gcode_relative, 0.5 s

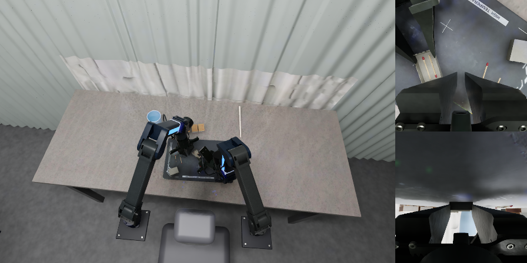R 364 -3 15, 55 65 -53, -77 64 0, 32. L 358 68 48, -25 -17 -95, -55 84 -1, 11. Camera -100 -21 1161, 48 3 -88, 6 -100 0

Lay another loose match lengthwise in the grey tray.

T1 G91 G1 X0.0 Y0.0 Z0.0 A0.0 B0.0 C0.0 S21.2
T2 G91 G1 X-11.6 Y21.2 Z-8.6 A2.2 B-2.8 C-7.9 S10.5
